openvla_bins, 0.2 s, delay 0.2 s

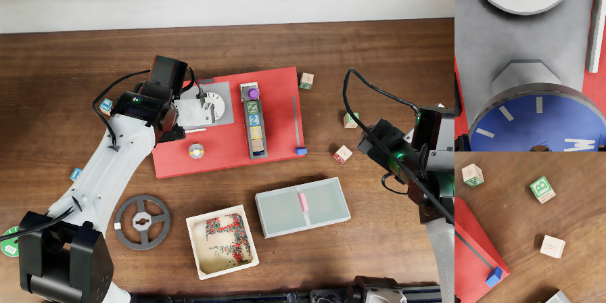R 303 -13 720, 3 -28 96, 83 54 13, 87. L -129 -79 825, -6 -12 99, 16 98 12, 68. Camera 895, 1 -36 -93

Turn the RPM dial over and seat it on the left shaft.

129 128 128 128 129 128 227 128 127 133 128 128 128 71
